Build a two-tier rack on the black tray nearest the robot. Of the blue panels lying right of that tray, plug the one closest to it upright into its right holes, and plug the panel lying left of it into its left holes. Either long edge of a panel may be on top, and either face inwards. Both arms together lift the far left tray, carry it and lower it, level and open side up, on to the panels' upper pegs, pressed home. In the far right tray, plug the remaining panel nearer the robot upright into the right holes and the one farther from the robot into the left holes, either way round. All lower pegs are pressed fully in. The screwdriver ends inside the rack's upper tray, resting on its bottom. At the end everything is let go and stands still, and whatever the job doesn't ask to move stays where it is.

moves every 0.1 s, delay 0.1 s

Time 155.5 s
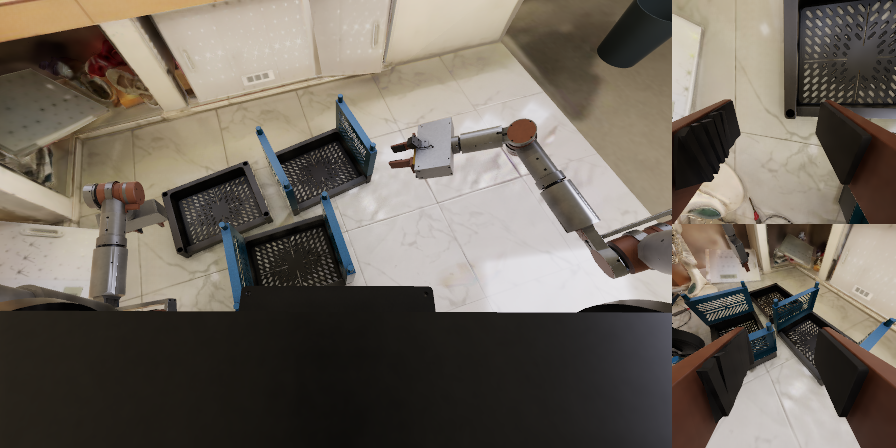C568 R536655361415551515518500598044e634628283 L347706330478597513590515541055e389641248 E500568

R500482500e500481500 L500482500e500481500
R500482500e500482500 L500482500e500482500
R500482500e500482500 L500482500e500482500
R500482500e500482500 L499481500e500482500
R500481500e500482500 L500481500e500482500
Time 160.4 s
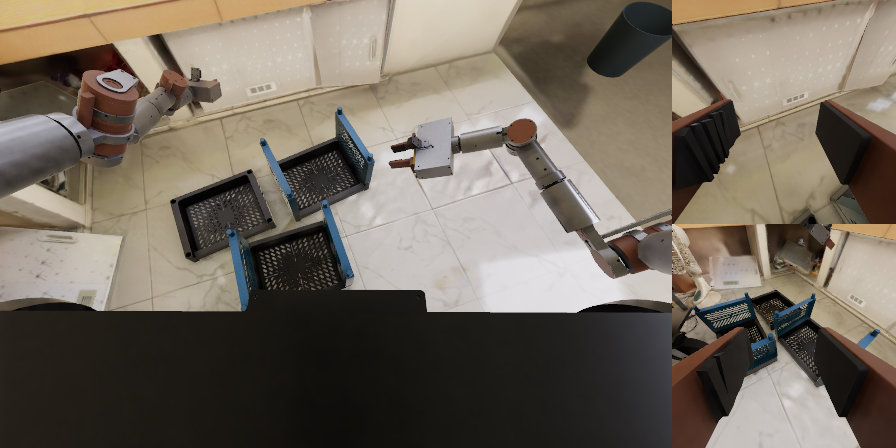C568 R541654365415551516518500598044e639627286 L398673456505549587600505492055e402591329 E500568

L561525479498498492500e501493503
L562529469495495491500e499491505
L561533458492498496500e501491504
L549533450490497498500e501492503
L544533441487497498500e500491504
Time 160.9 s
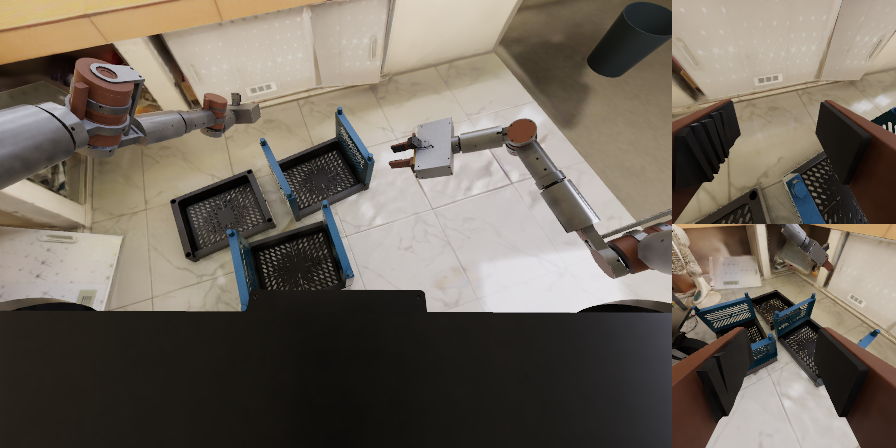C568 R541654365415551516518500598044e639627286 L427688437504557582600494499055e402587331 E500568

L537531435486497501500e500491504
L530528431485497503500e501493503
L523525428484498504500e500493503
L516519431485499505500e500493503
L511514437487500505500e500494502
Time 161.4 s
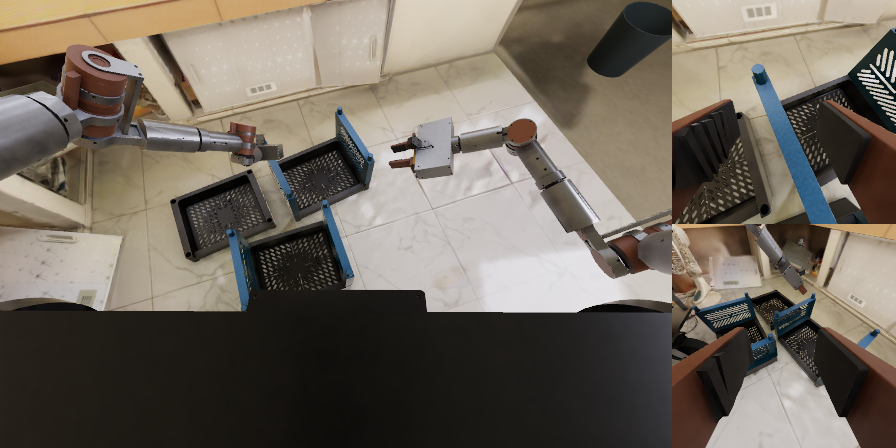C568 R541654365415551516518500598044e639627286 L441703400496578563600501505055e402584333 E500568

L507510448489501505500e500495502
L503506461491501504500e500496502
L501502477495501502500e500497501
L501500492e500498501
hold
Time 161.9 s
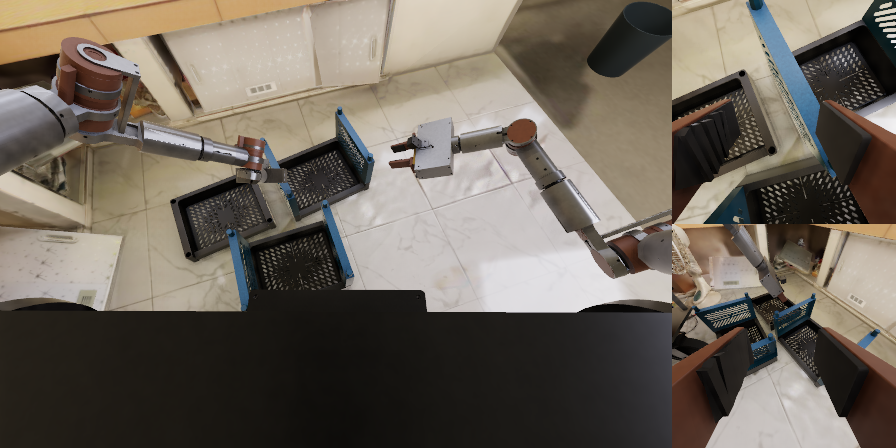C568 R541654365415551516518500598044e639627286 L443706383492585552600508503055e402582333 E500568

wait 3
R500501500e499500500
R499505501498502499500e498500500
R497510502495503497500e496500501
R496515502494505496500e493500503
R495519503492507496500e491501502
R495524503490507495500e489502503
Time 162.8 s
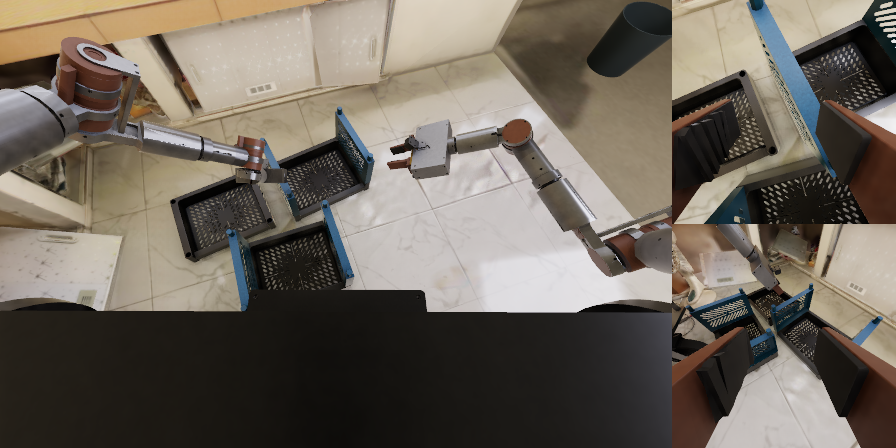C568 R540660366420557517526508596044e636627287 L442706383492585552600508503055e402582333 E500568

R494527504490509494500e486501504
R493529504489511493500e485502504
R493531503489512493500e484501505
R493532504489513492500e482501505
R493534503489513491500e480500506
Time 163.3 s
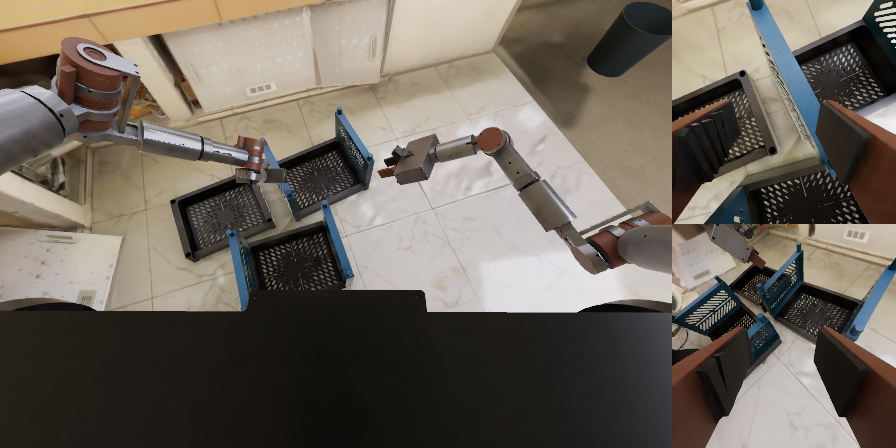C568 R538677368432571520548522585044e628628289 L443706383492585552600508503055e402582333 E500568

R492532503489514491500e479500506
R493531503490516491500e479500506
R494530504492516491500e479499505
R495528504494516491500e479499505
R494525504495517492500e478498505
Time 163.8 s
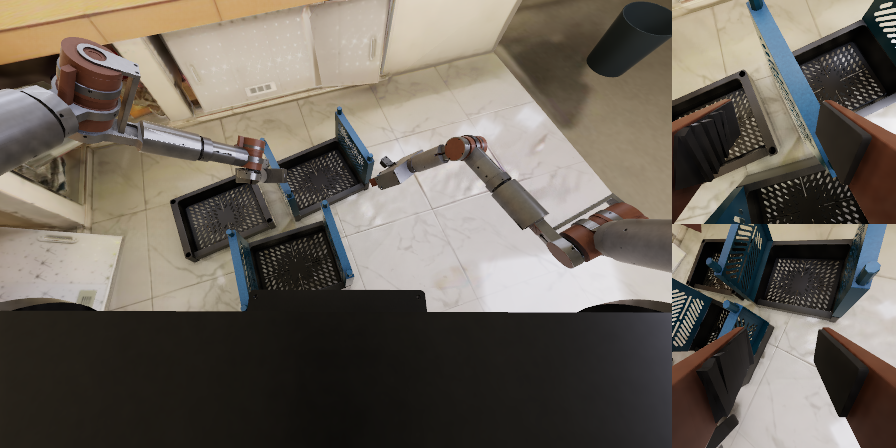C568 R535695371452585523575525562044e617628292 L442706383492585552600508503055e402582333 E500568

R494522505496517492500e478497505
R495519506498516492500e477497506
R495515507500515493500e478496505
R495512507501515494500e479496504
R494509508503514495500e479495504
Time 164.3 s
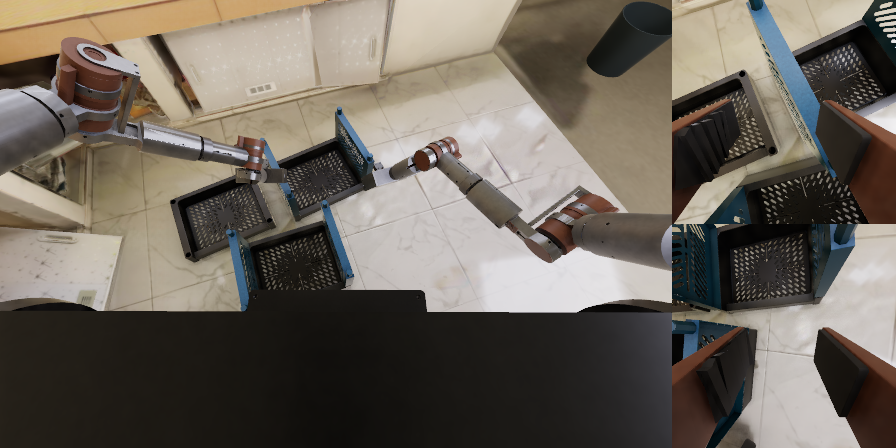C568 R534705374473591532593515534044e606627294 L442706383492585552600508503055e402582333 E500568

R494506509504513495500e480495504
R494503509504512496500e481494504
R493500510505511497500e482495504
R493498510505509498500e484495503
R493497509505508499500e486495502
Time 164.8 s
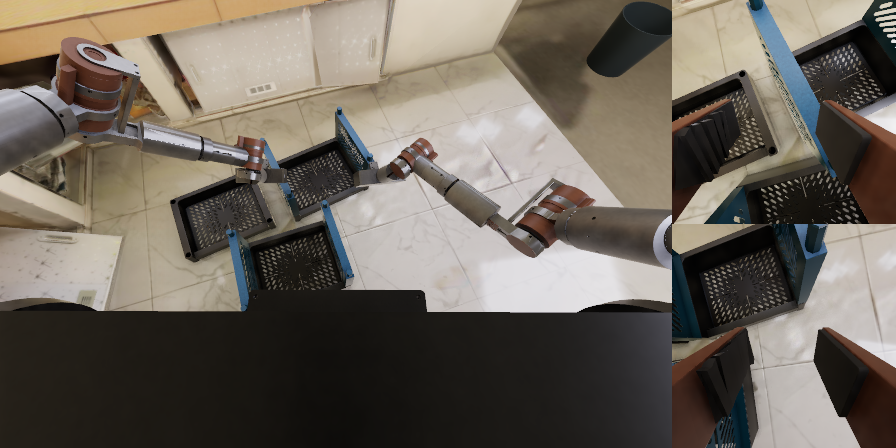C568 R531707379488589544599507513044e597625296 L442706383492585552600508503055e402582333 E500568

R494496508505507499500e488496502
R495496507505505499500e490496501
R495496506504504500500e492497501
R497497504503503500500e494497501
R498497502e497498501
